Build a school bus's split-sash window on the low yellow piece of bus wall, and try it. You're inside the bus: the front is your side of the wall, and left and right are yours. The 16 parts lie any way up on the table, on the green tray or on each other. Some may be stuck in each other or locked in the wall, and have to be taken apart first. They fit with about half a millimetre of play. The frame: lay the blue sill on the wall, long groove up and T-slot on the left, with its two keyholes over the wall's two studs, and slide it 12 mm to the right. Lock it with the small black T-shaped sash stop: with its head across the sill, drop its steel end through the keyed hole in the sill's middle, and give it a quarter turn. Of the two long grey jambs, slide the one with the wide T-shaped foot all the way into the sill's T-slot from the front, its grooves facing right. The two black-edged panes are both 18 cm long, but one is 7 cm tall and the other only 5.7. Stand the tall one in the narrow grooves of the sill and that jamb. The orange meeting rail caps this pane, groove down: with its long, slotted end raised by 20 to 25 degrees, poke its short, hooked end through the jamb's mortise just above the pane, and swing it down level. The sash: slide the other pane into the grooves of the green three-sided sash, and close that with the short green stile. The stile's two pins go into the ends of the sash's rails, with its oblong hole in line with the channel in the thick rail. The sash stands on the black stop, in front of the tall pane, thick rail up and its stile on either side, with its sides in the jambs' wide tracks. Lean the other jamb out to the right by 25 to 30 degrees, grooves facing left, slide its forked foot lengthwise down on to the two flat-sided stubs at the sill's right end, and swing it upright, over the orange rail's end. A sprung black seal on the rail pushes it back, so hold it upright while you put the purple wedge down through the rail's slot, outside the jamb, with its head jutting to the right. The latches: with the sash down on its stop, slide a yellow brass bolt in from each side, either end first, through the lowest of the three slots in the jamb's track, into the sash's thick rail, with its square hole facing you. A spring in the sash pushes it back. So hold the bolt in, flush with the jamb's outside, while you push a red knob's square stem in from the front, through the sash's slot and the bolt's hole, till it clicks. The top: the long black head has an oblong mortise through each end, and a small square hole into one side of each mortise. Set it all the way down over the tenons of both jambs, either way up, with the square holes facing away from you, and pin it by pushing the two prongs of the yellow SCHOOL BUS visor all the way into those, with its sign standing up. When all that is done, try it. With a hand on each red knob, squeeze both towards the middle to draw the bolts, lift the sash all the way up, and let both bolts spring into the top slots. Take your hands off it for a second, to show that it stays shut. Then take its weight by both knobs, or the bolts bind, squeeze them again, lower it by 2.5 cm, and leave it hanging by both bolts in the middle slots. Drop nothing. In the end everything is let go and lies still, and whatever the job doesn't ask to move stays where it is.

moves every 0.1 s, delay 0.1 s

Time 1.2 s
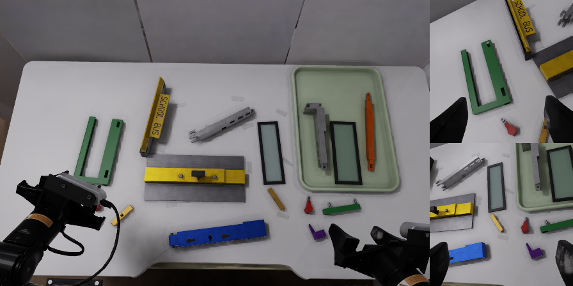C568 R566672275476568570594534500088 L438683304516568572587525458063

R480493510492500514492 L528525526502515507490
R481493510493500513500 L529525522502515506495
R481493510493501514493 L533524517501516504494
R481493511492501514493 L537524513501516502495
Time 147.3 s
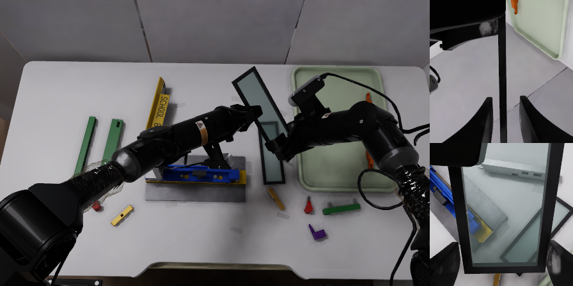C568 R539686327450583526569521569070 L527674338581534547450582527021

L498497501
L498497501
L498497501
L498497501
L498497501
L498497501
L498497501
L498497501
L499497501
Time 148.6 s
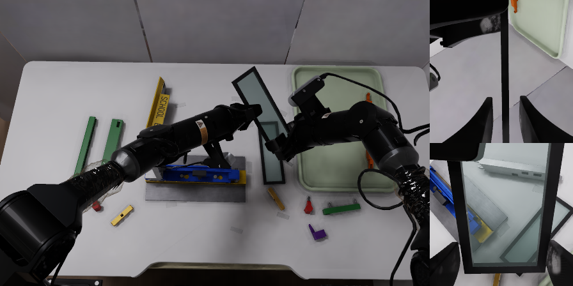C568 R539686327450583526569521569070 L527673338581534548450582527021

L500499500500499499479
L500499500500500499493
hold
hold
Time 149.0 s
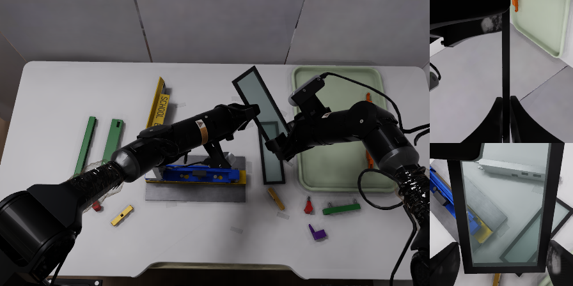C568 R539686327450583526569520569070 L527673338581533548450582527005

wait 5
R500501500500500500514
R500501500500500500513
R500501500500500500510
hold
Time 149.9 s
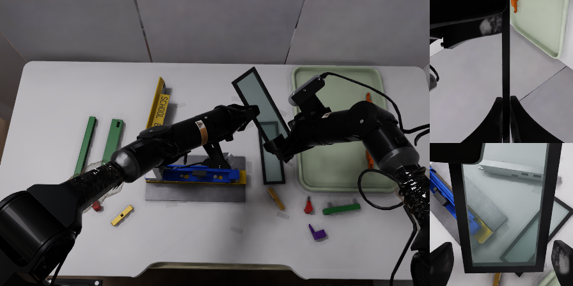C568 R539685327450582526569520569081 L527674338581534548450582526005

L500498501
L500498501
hold
hold
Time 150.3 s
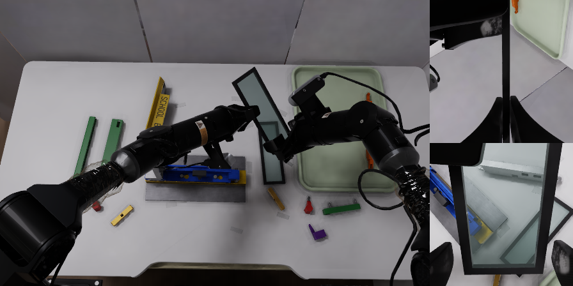C568 R539685327450582526569520569081 L527673338581534548450582527005

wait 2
R506493497 L501499500
R511484495
R514478492
R517474491
R527487500499505496500 L495492511498494500496
R536500508499511493500 L489486521496488499496
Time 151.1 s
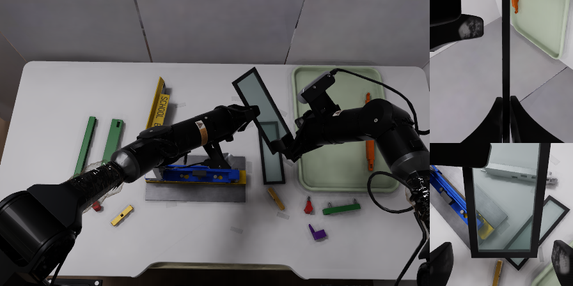C568 R543678325449582527569520569081 L527673338581534548450583526005

R536508512499513492500 L487485524496486499496
R537513515500515492500 L484486525495484499496
R539517518500516492500 L482486525494483498496
R538519517500516492500 L482486523493483498496
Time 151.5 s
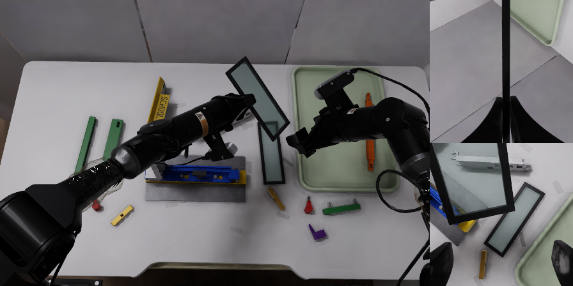C568 R554681329460585533580515558081 L523671346573536558447583514005

R539523517500516492495 L481487521493484497496
R541526516500517491495 L480488520492483497496
R540526515500516492500 L480489518493485497496
R542525515500516492492 L480491516492484497496
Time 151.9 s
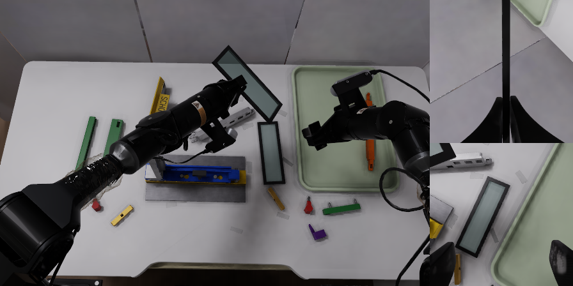C568 R565687333473588540590507543077 L518669352563540566447585499005

R543525514501516491492 L480492513491485496496
R543524514502516491500 L480492512491485497496
R544524513503516492491 L481493510490485496496
R545524512503515492491 L482494508489486497496
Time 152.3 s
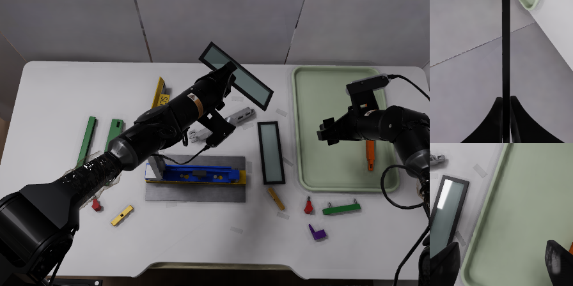C568 R578693337488588545596499528066 L512668357553545572451585482005

R546524512504515492495 L482496506489487497496
R546524511505514493489 L483498504489488497496
R545524511506514493490 L484499502489488497496
R545524510506514493495 L484499501489488497496
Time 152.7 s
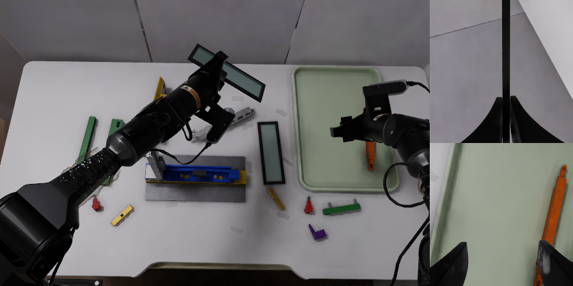C568 R591700341502586551599490512052 L507669358545553572457583466005

R531517507504510495500 L489498500492491497496
R530519506506508497485 L490499498491491497496
R533522507508508498485 L490501496490491496496
R539526508510510498492 L488502495488490496496
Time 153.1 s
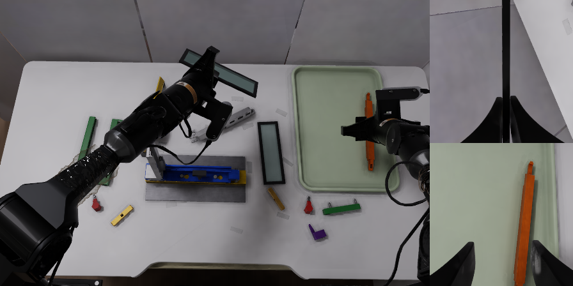C568 R601705343512582556599486500038 L504670358538559571462580453005

R534533507513509503488 L488505492485489495496
R527538506515507508489 L488506489483488495496
R514530504512503509494 L491504490486490496496
R503525506509500509500 L492507487485490496496
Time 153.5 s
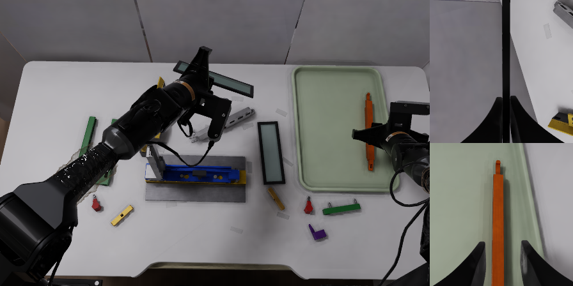C568 R612716344515574566599491488027 L501673355534569564472573437005

R498523507507499509500 L492509483482490496496
R498518505505499507500 L493513478479489495496
R499512501502499504500 L494515474477490495496
R499507499 L497517470476491496496
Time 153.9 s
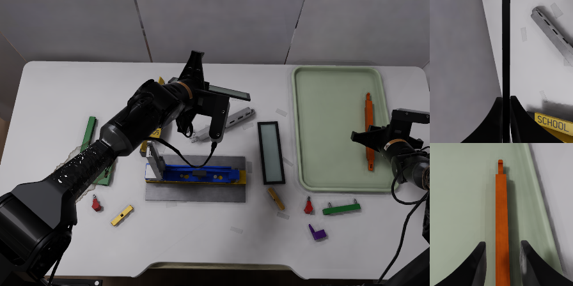C568 R611721347510570570599499488026 L498676350531579553482560422005

R500505498 L499518468475491496496
R500505498 L500521465475492497496
R500505498 L500523463474493497496
R500505498 L500527462474495498496
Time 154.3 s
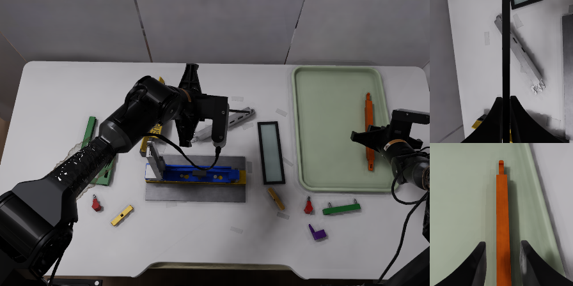C568 R611721347509570571599499488026 L498682340530589535491539408005

R500505498 L500530461475496499496
R500505498 L499525468481497500496
R500504498 L496529471483498502496
R500503498 L494530474485499502496
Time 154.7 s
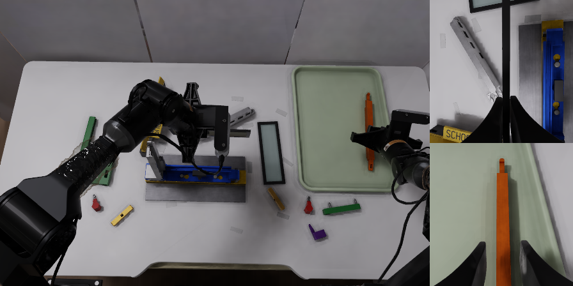C568 R611722347509570570599499489026 L498690331531594517495519402005

R500502499 L494530475486499503496
L494527477488500503496
L495521482491500502496
L495517485493500502496
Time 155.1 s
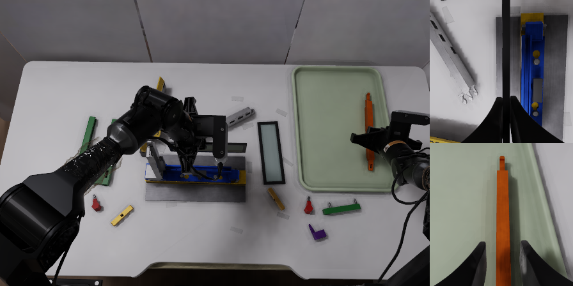C568 R611722346509571570599499489026 L496698325528596507497508400005

L496515487494500502496
L497514489495501502496
L496513490495501501496
L497512490496501501496
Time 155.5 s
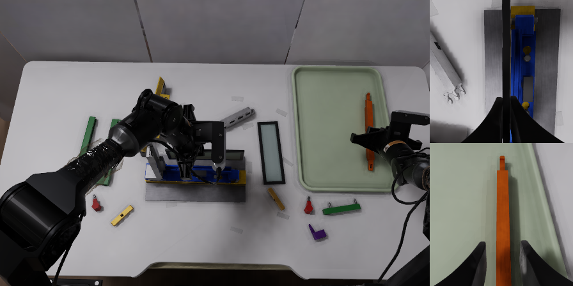C568 R611722346509571570599499489026 L495701323527596504497505400005

L497512491496501501496
L497512491496501502496
L497510492496500502496
L497507492496500501496
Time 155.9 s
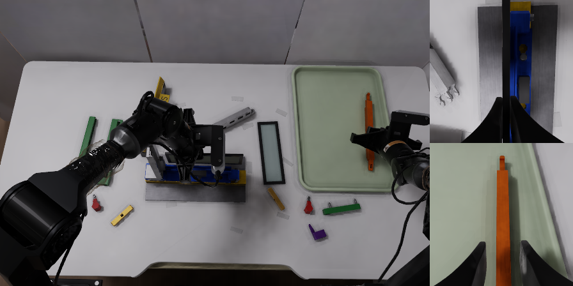C568 R611722346509571570599499489026 L495704322527596503496504400005

L497505493497500501496
L498504494
L498503494
L498503494
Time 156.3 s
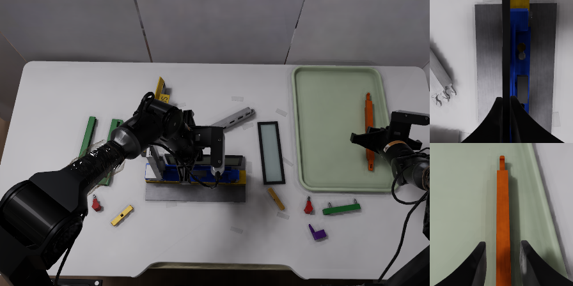C568 R611722346509571570599499489026 L495704321526596502496503400005

L498503494
L498503494
L498503495
L498503495
L498502495
L498503495
L498503495
L499502495
L499502495
L499502495
L499502495
L498502495
L498502495
L498502496
L499502496
L499502496
L499501496
L499501496
L499502496
L498502496
L498501496
L499501496
L499501496
L499501496
L499502497
L499501497
L499501497
L499501497
L499501498
L499501498
L499501497
L499501497
L499501497
L499501497
L499501497
L499501498
L499501498
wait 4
L499502499
L499504498
L499503499
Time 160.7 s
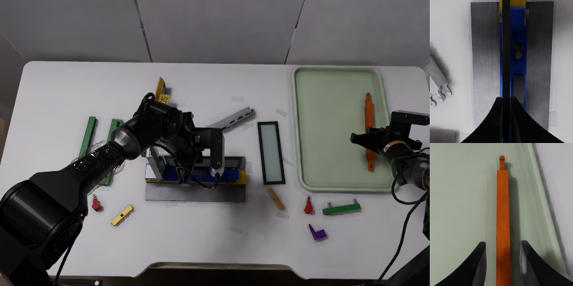C568 R611722346509571570599499489026 L494705320526597500497501400005

hold
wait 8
L501501501
L502501502
L501502502
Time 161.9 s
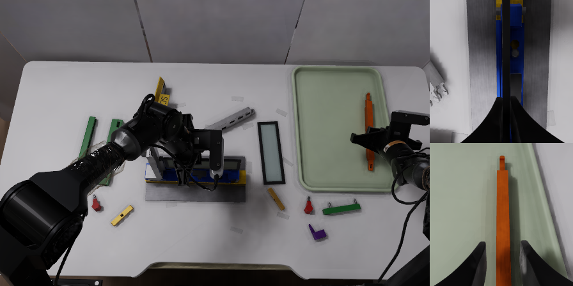C568 R611722346509571570599499489026 L494706320526597500496501400005

L501501502
hold
hold
hold
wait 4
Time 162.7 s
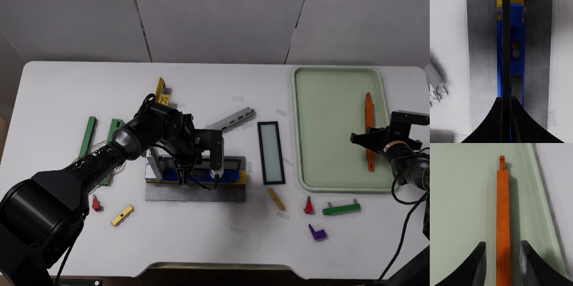C568 R611722346509571570599499489026 L494706320526597500496501400005

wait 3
L500503500
L500506500
L500508500
L499510499
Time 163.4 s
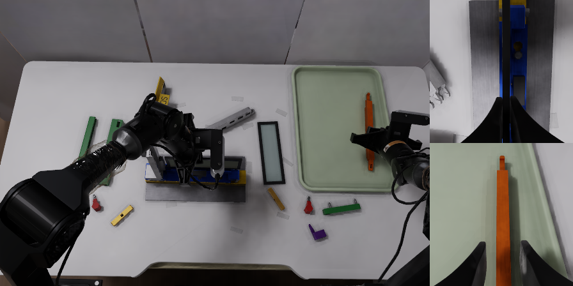C568 R611722346509571570599499489026 L495707321526597501496502400005

L498509498
L498507497
L498507497
L498507497
L498507497
L498507497
L498506497
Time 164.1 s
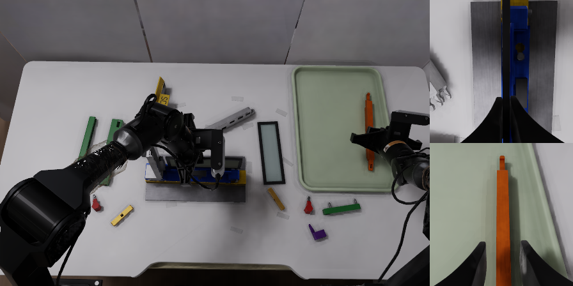C568 R611722346509571570599499489026 L495707321527596501497502400005

L498506497
L498506497
L498506498
L498506498
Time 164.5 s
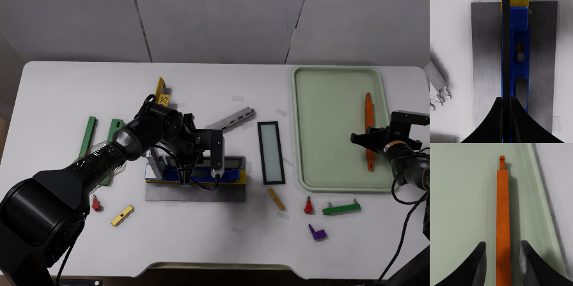C568 R611722346509571570599499489026 L495707321527596501497502400005

L498506498
L498506498
L498506498
L498505498
L498505498
L498505498
L498503497
L498501497
L497498497498501501496
L497496496
L498493496
L498490497
L498490497
L499491497
L499491498
L499491499
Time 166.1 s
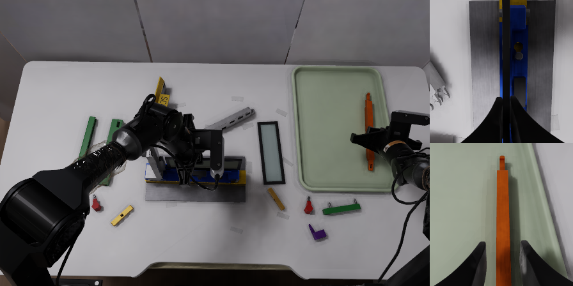C568 R611722346509571570599499489026 L495707321527596500496501400005

L499491499
L499491499
L499491499
L499491499
L500491500
L501492502
L501493503
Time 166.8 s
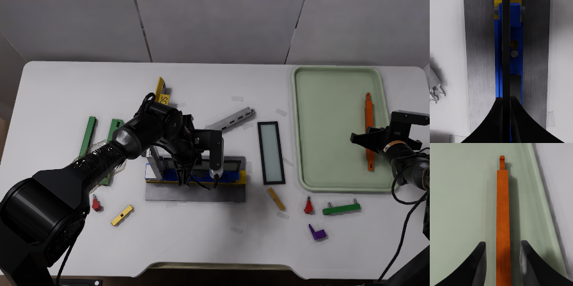C568 R611722346509571570599499489026 L494707320526597498496499400005

L501493503503500498496
L501494503503500498496
L501494503
L501494501
L501494501
L501494502
L502494502
L502494502
L502494502
L501494503
L501494503
L501495502
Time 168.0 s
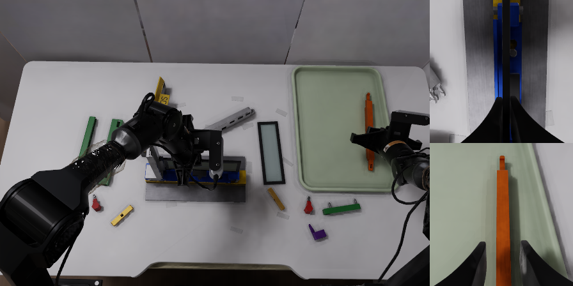C568 R611722346509571570599499489026 L494706319526597498495499400005

L501496502
L501496502
L501496502
L502497502
L502497502
L501498501
hold
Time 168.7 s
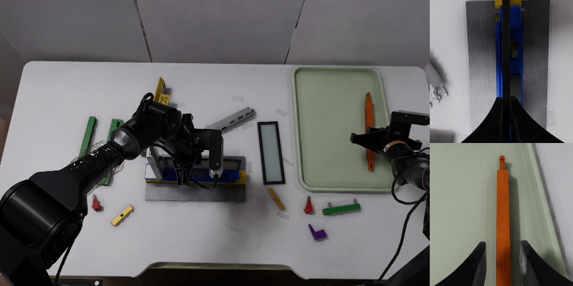C568 R611722346509571570599499489026 L494705320527596499496501400005

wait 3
L501501501
L501502502
L500502501
hold
hold
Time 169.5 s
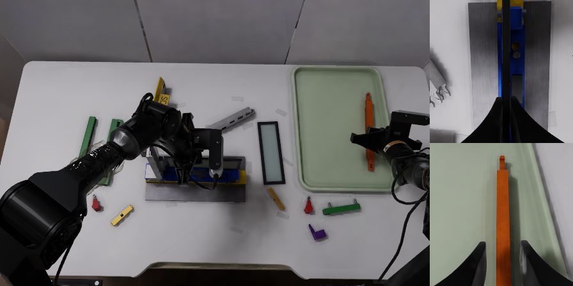C568 R611722346509571570599499489026 L494705320527596500495501400005

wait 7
L500502500
L500503500
L500503500
L500503500
hold
hold
